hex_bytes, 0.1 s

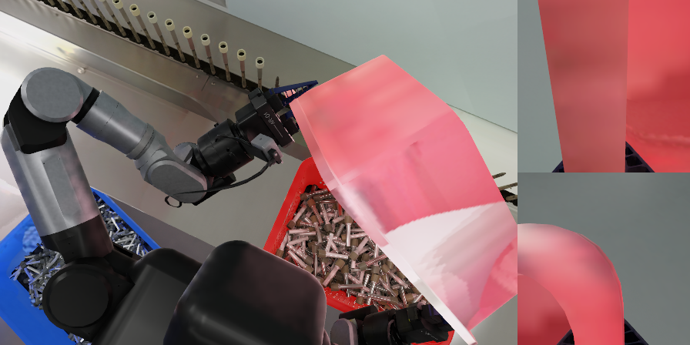R 426 792 -111, 67 -69 26, 73 56 -40, 23. L 101 624 279, 85 -31 43, 52 67 -53, 25. Camera 1217, 0 98 21, 100 0 0

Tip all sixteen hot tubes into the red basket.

81A8007EE80581D7FCFFF80980A7FE80481F803FFF
